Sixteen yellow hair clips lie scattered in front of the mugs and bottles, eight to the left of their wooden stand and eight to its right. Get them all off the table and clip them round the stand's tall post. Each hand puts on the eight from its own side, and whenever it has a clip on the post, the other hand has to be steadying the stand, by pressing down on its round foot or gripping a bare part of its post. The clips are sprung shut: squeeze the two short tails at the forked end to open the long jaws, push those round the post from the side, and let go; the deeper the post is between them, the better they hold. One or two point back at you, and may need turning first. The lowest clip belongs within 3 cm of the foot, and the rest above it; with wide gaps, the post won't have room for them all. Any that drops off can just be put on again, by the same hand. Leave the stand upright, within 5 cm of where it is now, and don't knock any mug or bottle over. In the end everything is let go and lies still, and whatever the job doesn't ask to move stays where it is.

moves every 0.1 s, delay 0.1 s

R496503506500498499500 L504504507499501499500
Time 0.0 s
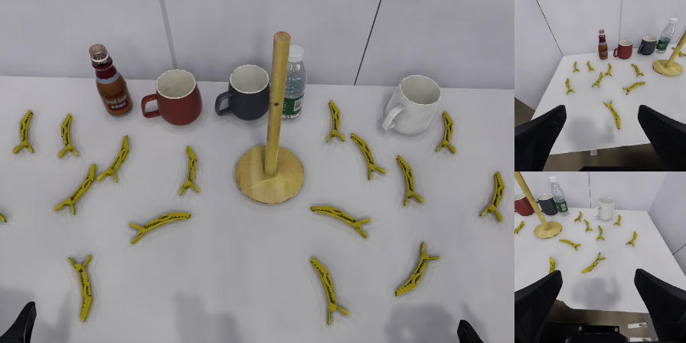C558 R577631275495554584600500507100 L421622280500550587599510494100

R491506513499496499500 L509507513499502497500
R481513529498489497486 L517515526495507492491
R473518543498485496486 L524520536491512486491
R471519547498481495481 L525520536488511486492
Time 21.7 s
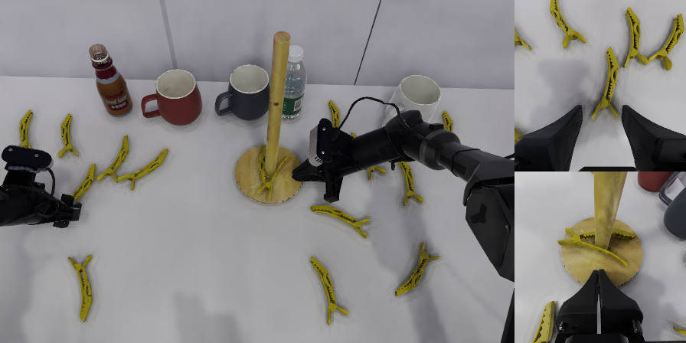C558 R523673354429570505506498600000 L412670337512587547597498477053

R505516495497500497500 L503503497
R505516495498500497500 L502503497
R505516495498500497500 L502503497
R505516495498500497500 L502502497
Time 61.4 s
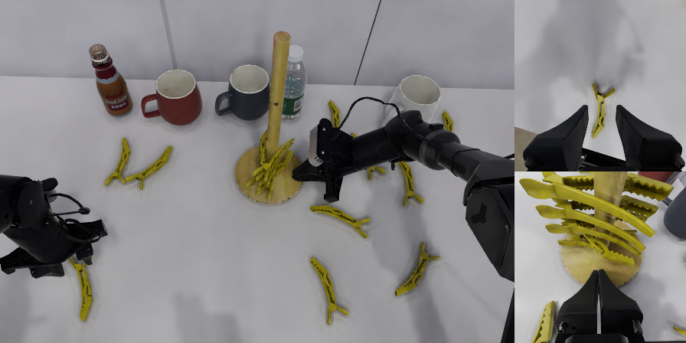C558 R523673354429570505506498600000 L426663306500600503590499543037

R505516495497500497500 L503526493500500500494
R505516496497500497500 L503522498501500500494
R505516495498500497500 L503513501
R505516495498500497500 L502507503
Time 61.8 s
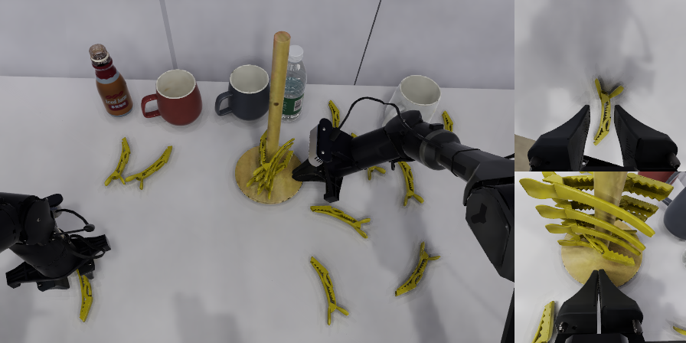C558 R523673354429570505506498600000 L426670302500600501591500543032

R505516495498500497500 L502504503
R506516496497500497500 L502503502
R506516496497500497500 L502503502
R505516495498500497500 L502503502
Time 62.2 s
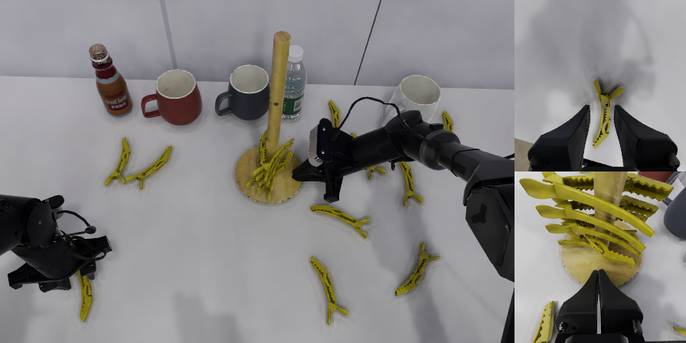C558 R523673354429570505506498600000 L427671303500600502590499543032

R505516495498500497500 L501502502
R505516495497500497500
R505516495497500497500 L500500501500500500474
R505516495497500497500 L500500500500500500474
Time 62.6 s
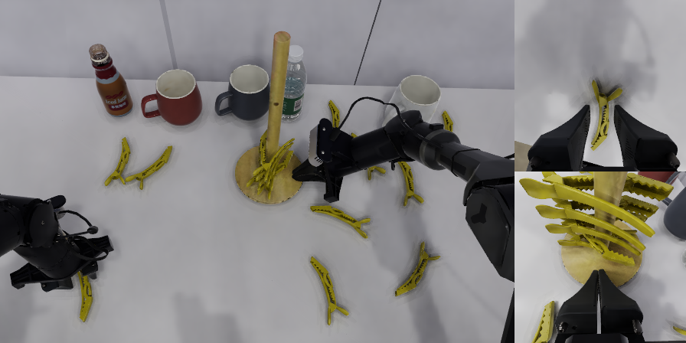C558 R523673354429570505506498600000 L427671303500600502590499543025

R505516495498500497500 L500490500500500500487
R505516495498500497500 L500481500500500500494
R505516495497500497500 L500480502501506500494
R505516495497500497500 L501483503500512500494
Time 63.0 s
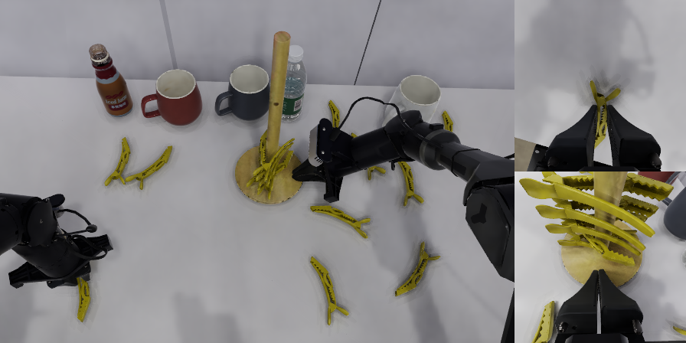C558 R523673354429570505506498600000 L427670303500600502590499543012

R505516495497500497500 L502487507501529500490
R505516495498500497500 L504489510501542500490
R505516495498500497500 L505490512501553500490
R505516495498500497500 L506492513500557501490
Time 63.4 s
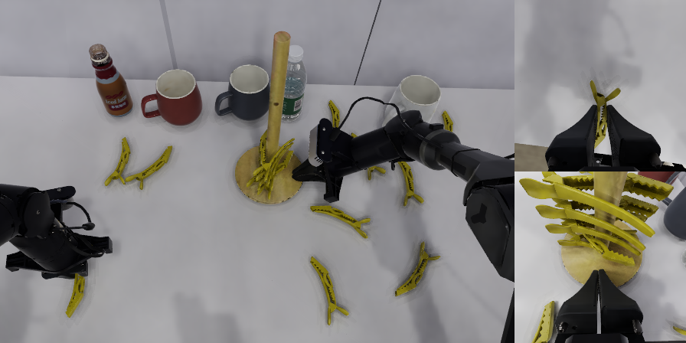C558 R523673354429570505506498600000 L428666306501600503599499514012

R505516495497500497500 L506495512500559501490
R505516495498500497500 L506496512500560501490
R505516495498500497500 L504496512500560501490
R505516495497500497500 L504496512500560502490
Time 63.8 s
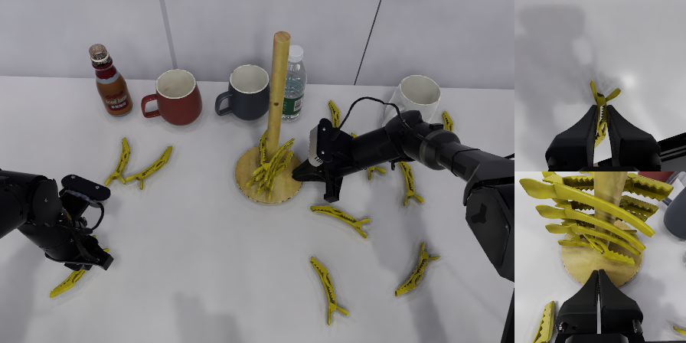C558 R523673354429570505506498600000 L430665310502600502591499459012

R506516496498500497500 L504497512500560502490
R505516496497500497500 L504497511500561502490
R505516495497500497500 L503497512500561502490
R505516495497500497500 L503497512500561502490
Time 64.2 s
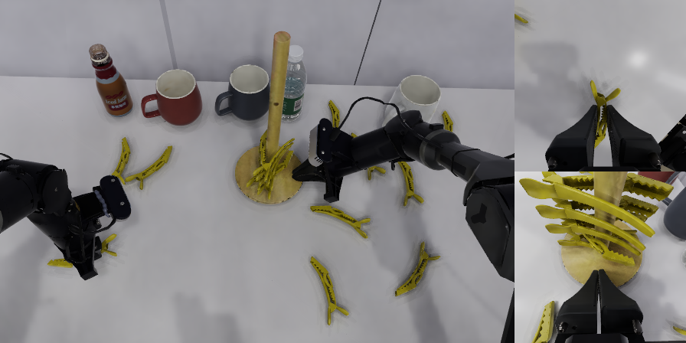C558 R523673354429570505506498600000 L434665315503600500540499408012

R505516495498500497500 L503497512500560502490
R505516495498500497500 L503498512500560502490
R505516495498500497500 L503499511500554502490
R505516495497500497500 L503499511501548502490
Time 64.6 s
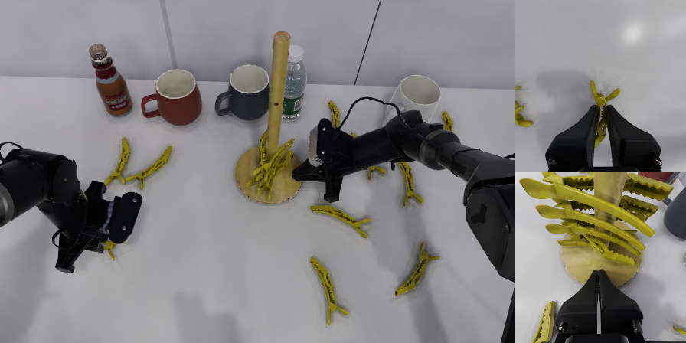C558 R523673354429570505506498600000 L437666319502600499476499403012

R505516496498500497500 L501499508501534502490
R505516495498500497500 L500499507501524501490
R505516495497500497500 L499499506501514501490
R505516495497500497500 L499498505501508501490
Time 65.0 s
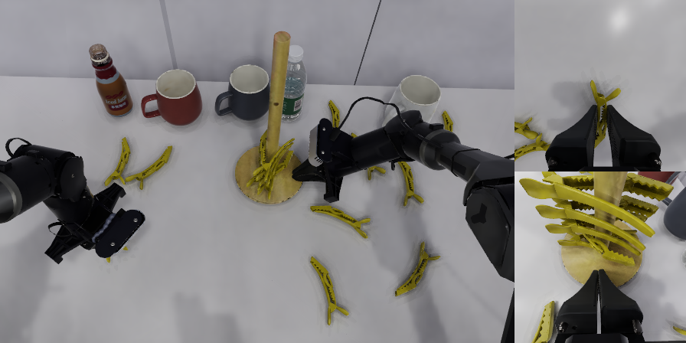C558 R523673354429570505506498600000 L439667320501600498443499418012

R505516495498500497500 L499497504501504501490
R505516495498500497500 L499497504
R505516495497500497500 L499497504
R506516496498500497500 L499497505
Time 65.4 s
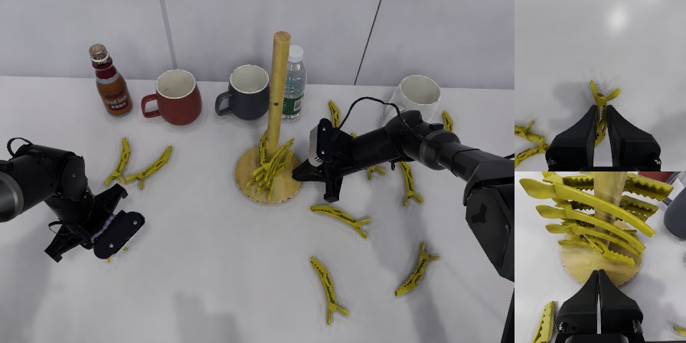C558 R523673354429570505506498600000 L439667320501600498441499420012

R506516496498500497500 L499497503
R505516495497500497500 L499498502
R505516495497500497500
R505516495497500497500
